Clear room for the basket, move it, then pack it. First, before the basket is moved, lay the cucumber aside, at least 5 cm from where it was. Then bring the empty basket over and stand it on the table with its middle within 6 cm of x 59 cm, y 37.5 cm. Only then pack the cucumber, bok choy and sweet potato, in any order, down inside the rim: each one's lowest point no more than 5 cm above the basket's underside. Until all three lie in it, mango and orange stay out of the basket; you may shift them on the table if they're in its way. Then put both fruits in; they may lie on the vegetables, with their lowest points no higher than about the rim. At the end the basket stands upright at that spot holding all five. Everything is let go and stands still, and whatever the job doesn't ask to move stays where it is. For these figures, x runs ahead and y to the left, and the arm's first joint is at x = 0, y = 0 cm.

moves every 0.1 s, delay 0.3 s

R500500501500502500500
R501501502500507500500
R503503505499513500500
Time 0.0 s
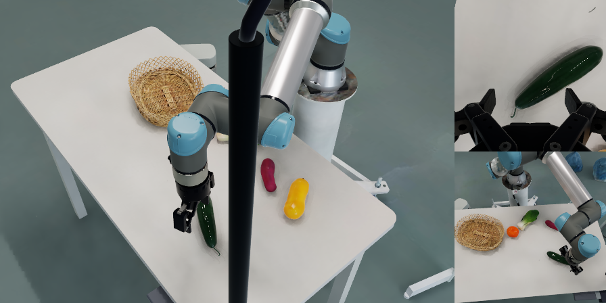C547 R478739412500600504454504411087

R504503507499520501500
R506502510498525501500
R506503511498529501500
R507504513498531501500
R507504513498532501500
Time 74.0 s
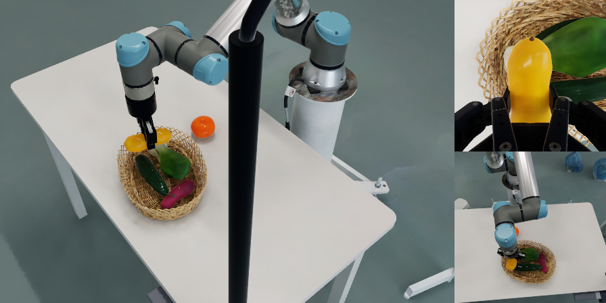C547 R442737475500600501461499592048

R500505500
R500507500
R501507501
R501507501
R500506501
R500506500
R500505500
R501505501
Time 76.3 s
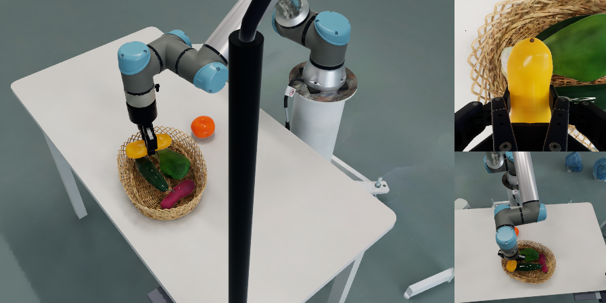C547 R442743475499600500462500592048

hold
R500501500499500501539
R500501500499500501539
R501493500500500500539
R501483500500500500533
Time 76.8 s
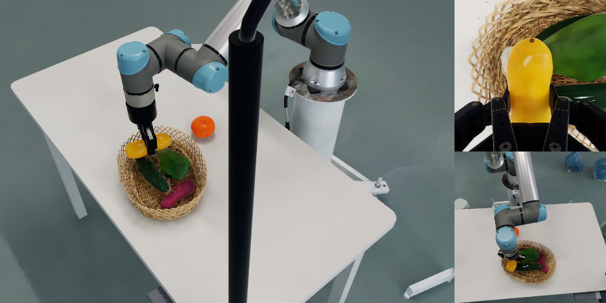C547 R442742475500600500462499592048

R501469500500500500520
R501462500499500501506
R509459506500492500500
R518461513499484500500
R515475511500486500500
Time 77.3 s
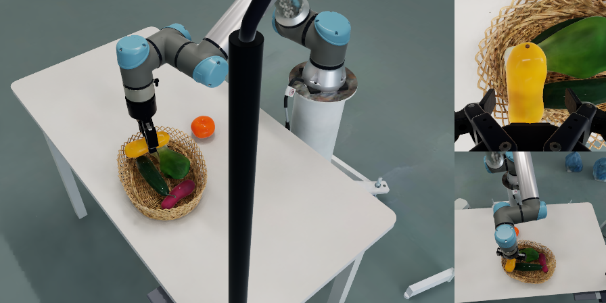C547 R442736475500600501462499592087

R507489505499494501500
hold
hold
hold
hold
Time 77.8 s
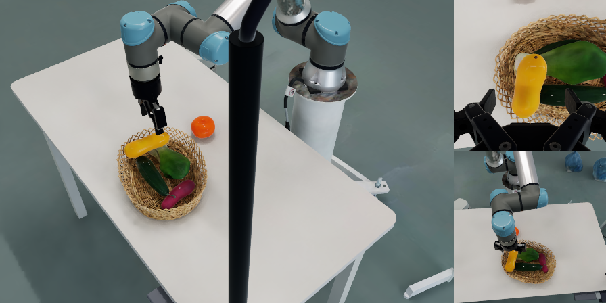C547 R446725478500600500449500586087

R505501502500498500500
R516508510500492500500
R531518521500485500500
R546526533500479500500
R555531541500475500500
R558533546500474499500
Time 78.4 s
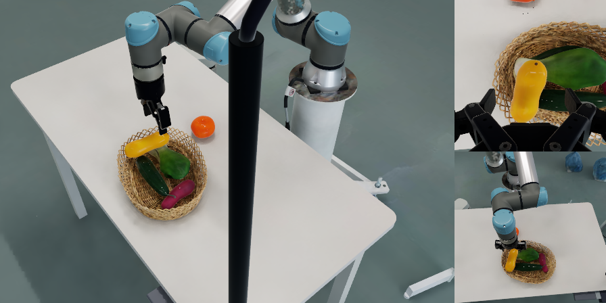C547 R450727480499600500444500583087

R555531545500476500500
R546525539500480500500
R531517526500487500500
R513508512500494500500
R503502502
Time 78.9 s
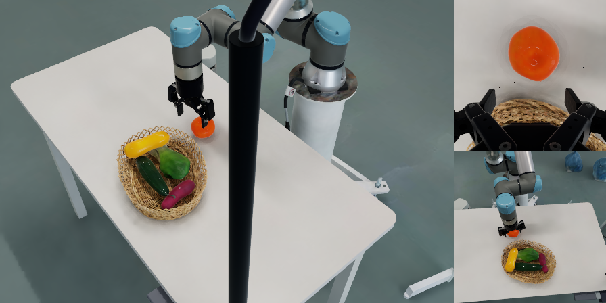C547 R474741499500600500418500557087

hold
hold
hold
R500504500
R500508500
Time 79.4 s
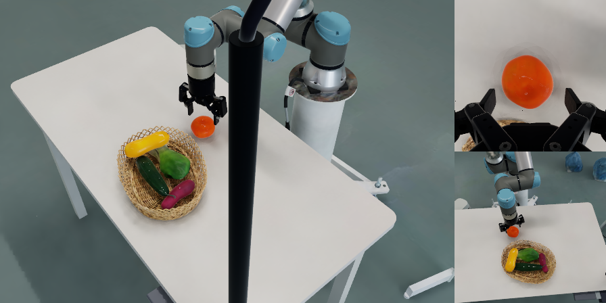C547 R479744504500600500413500550087

R501511500
R501512501
R501508501
R500507501
R500507500
R500509500
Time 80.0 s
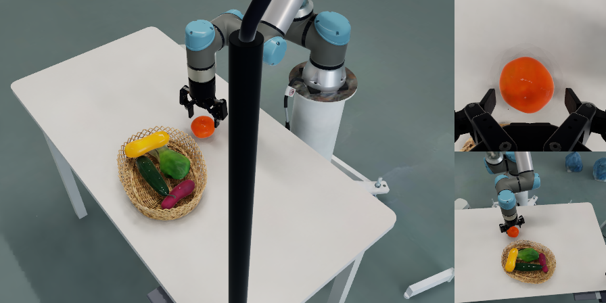C547 R480747504500600500413500550087

R500509501
R500508501
R500507501
R500506500
R500505500
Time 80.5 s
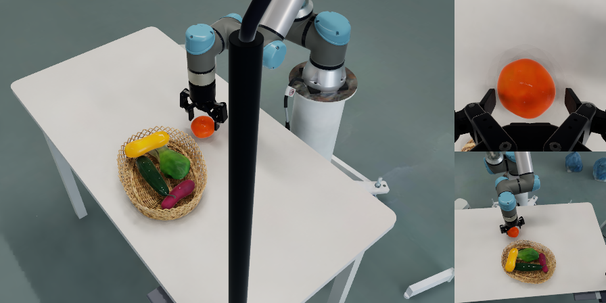C547 R480750504500600500413500550087

R500505501
R501505501
R501505501
R500505500
R500505500
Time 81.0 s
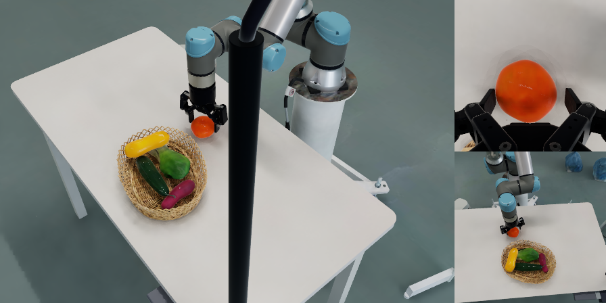C547 R480752504500600500413500550087

R500505500
R500504501
R500504501
R500504501
R500504501
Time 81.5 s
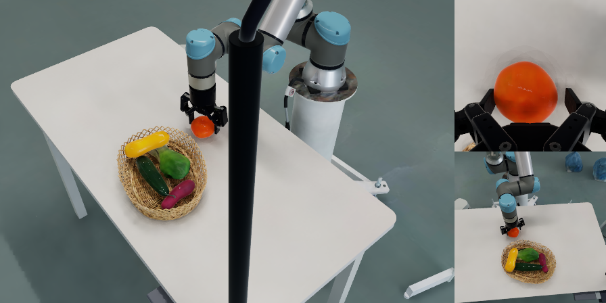C547 R480753504500600500413500550087

R500504501
R501505501
R500505501
R500504500
R500502500
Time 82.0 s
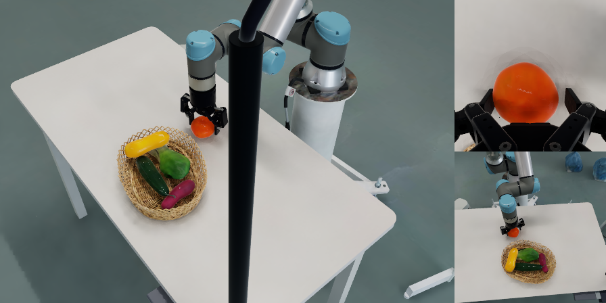C547 R480754504500600500413500550087

hold
hold
hold
R500501500500500499460
R500500500500500499460
R500500500500500499460
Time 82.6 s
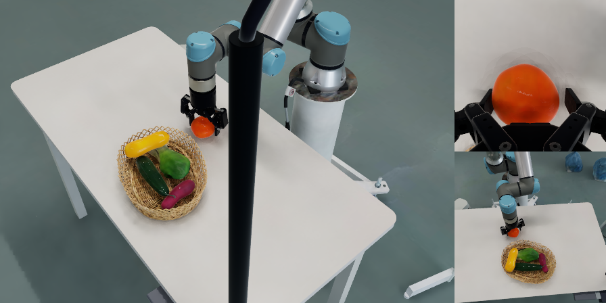C547 R480755504500600500413500550087

R500500500500500500460
R500500500500500500460
R500500500500500500460
hold
hold
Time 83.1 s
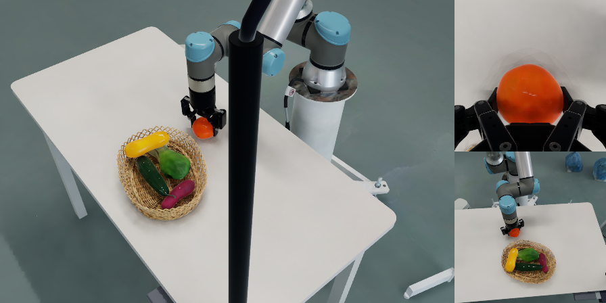C547 R480755504500600500413500550074

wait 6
R500492501
R500484501
R498470495500498500490
R496464490
R492462477500495500490
R490466469500494500490
